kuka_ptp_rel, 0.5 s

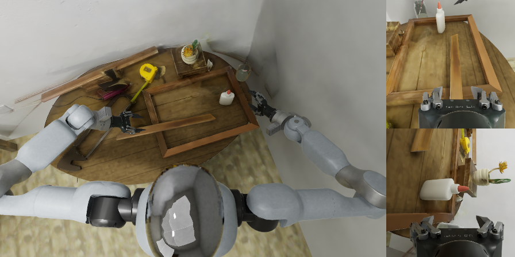R joints -14 8 -58 103 -19 11 5, 512 -287 148, 71 54 -45, 40 22 89, 88. L joints 77 2 -14 -112 -49 10 44, 364 221 160, 18 -67 -72, -97 -26 0, 61. Camera 17 -10 1224, 29 0 -96, 1 -100 1

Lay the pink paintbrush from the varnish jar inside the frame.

R: PTP_REL {A1 -7.81, A2 2.67, A3 2.38, A4 -12.59, A5 23.39, A6 20.18, A7 8.27}
R: GRIP(89.0)
L: GRIP(61.8)
